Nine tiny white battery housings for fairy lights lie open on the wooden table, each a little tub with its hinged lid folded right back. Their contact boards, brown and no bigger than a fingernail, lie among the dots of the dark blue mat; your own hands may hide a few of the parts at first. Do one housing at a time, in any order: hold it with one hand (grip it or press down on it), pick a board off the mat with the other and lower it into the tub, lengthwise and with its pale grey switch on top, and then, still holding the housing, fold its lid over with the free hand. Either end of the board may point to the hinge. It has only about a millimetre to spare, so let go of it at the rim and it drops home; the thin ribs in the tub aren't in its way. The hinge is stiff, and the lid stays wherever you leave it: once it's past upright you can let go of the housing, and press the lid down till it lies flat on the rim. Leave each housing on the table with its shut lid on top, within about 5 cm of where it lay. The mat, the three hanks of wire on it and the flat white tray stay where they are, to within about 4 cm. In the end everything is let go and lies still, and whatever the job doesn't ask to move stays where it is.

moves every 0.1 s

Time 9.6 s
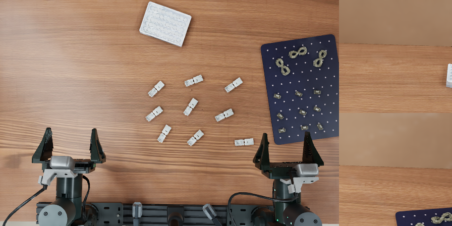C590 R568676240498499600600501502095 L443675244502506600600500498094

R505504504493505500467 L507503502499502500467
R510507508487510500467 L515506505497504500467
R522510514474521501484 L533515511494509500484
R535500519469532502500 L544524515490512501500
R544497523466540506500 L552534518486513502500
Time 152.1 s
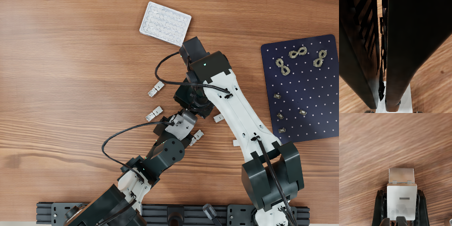C590 R513716253476591465583500444005 L512722253546556568583500444015

hold
R500500499 L501496501501499499514
R500500496 L501491501501499499509
R500507495499500499500 L501488502502499499505
R500514495497500498500 L500485504502498498500
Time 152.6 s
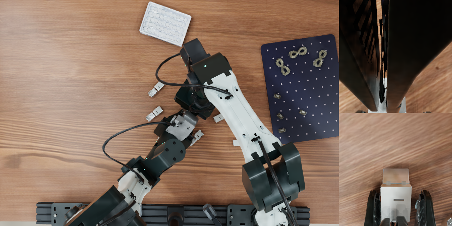C590 R513716252477590464583499444005 L513723252546558567582500443024

R500518495497500498500 L500483504503498498514
R500522494497500498500 L501481504503498497514
R500527492497500498500 L499480503504498497508
R501530491497500498500 L498479502504498497500
R501524490496500498500 L496475499505497497500
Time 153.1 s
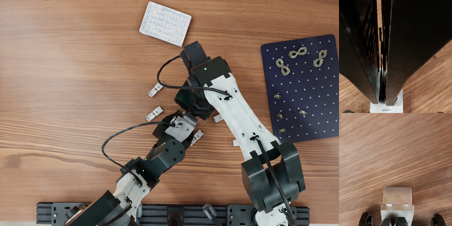C590 R513720252475591467583502444005 L512723250546561565581501442037

R501522490495500497500 L495471497506497496500
R501522490494500497500 L495473499506497496500
R501522490494500497500 L498476501506497495500
R500513497494501496500 L500478504506496495500
R500503504493501496500 L501478506506496495500
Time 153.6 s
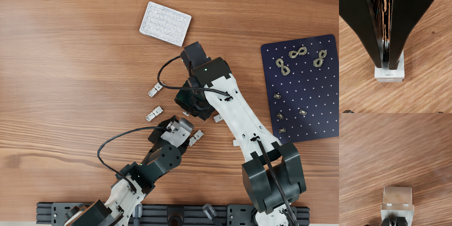C590 R513719252476591466582500443005 L509722246545563563581501441037

R499495507496501497500 L503476509507496495500
R498487510501500500500 L503475510507496494500
R498490508 L503476510507496494500
R498493507 L503476510507496494500
R497494508503500502500 L502480509506496495500
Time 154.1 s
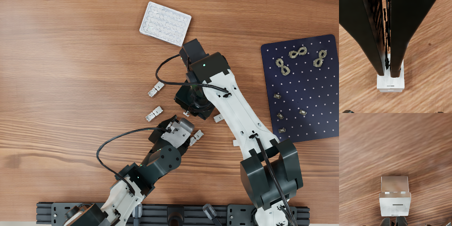C590 R513718252477590463582497443005 L510719247546560565581500442037

R497494508503500501500 L500487506505497497500
R497494507503500501500 L499493504503498499500
R497494507 L499498501
R499496504
R500498502
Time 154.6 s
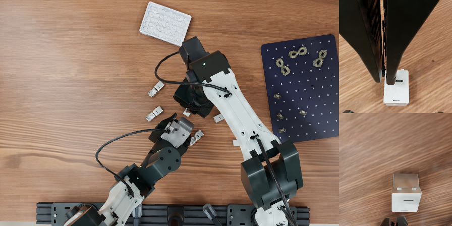C590 R512716254476591465582500443005 L509717248546557568583501444037

hold
hold
hold
R505492501500499500520 L501494496499502499495
R510486500501499499520 L501489492499504499495
R533490499502497499510 L497492473500511498500
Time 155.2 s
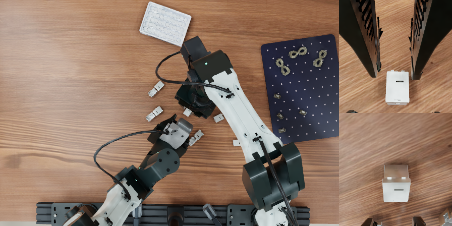C590 R514713253477591465583499444024 L509714247547556568582500443034

R555497497502496500500 L494500456500517498500
R577505488499494499500 L491510455498518502500
R584511482496492498500 L493510465498515504500
R583511480496490499500 L499505481500511502500
R581510479497488500500 L503503490500507502500
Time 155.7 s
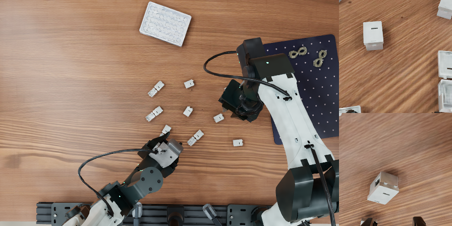C590 R545711251478591466583499444024 L504715235556556561574500433034

R580509479497487500500 L504503495500505502500
R580508478497487500500 L503503496500504502500
R579511479496487501500 L502503497500504502500
R579514479495487501500 L502503497499504502500
R576514479495486502500 L502503497499503501500
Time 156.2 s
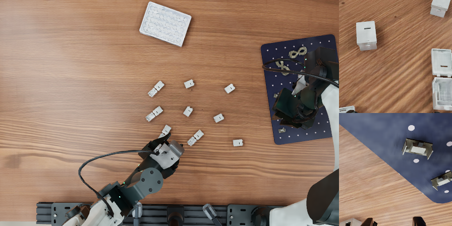C590 R579712245480591465586499449024 L505715234557556560572500431034

R573514479495486502500 L501502498
R550518486497488502500
R530522492499490502500
R511520496498493503500
R501517494496495503500
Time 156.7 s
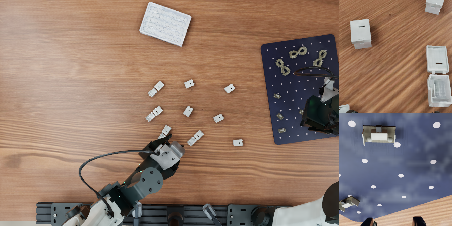C590 R596714242484593466590500457024 L505715233558557558571500429034

R498516492495497503500
R498515493495498503500
R498515492494499503500
R498515492494499502500
R498513493495499502500
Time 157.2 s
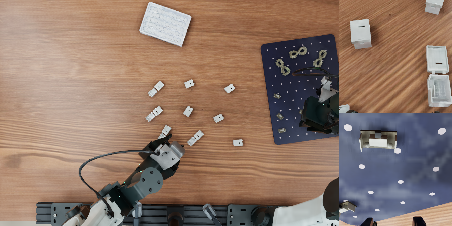C590 R596716241483591463591501459024 L505715233558557558571500429034

R498508495497500501500
R498505495
R499503496
R499502498
hold
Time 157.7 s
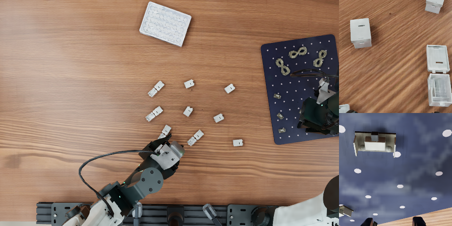C590 R595717240482591461591501459024 L505715233558557558571500429034

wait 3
R499489501501502501500
R498479503502504501500
R500481509502521501500
R503486520505538499500
R505486524506551498500
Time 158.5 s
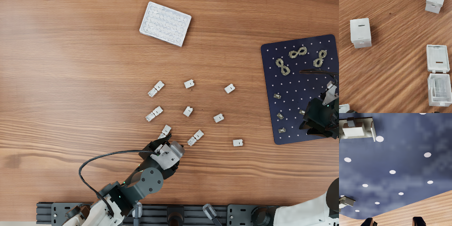C590 R596715239474589463581500442024 L505715233558557558571500429034

R502485524506557499500
R501485526506560499500
R500483526505561500500
R498482521503561502500
R497483519502561503500
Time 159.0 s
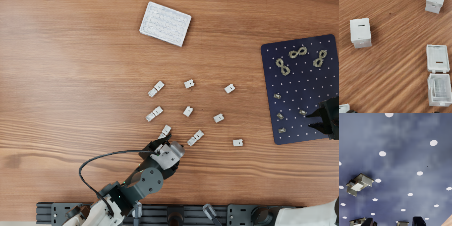C590 R599716245461592492522501403024 L505715233558557558571500429034

R498485517501561503500
R499485516501561503500
R498496511499546504500
R496506506497531506500
R495505503497517505500
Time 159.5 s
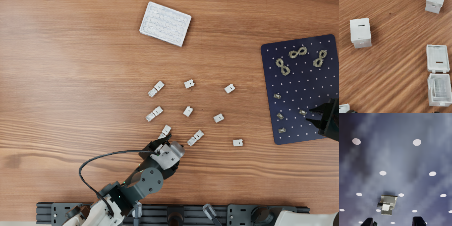C590 R599718249463592514466500406024 L505715233558557558571500429034

R496500502499510504500
R497498503500506503500
R497497503501504503500
R497497503501503502500
R498497503501502502500
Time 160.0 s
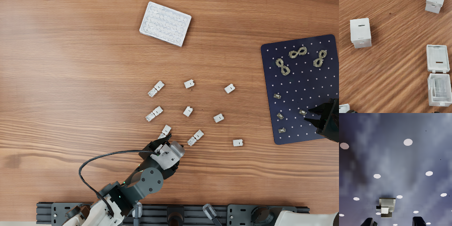C590 R599718249462591515461498408024 L505715233558557558571500429034

R498497502
R499497502
R499498502
R500498501
R501498501
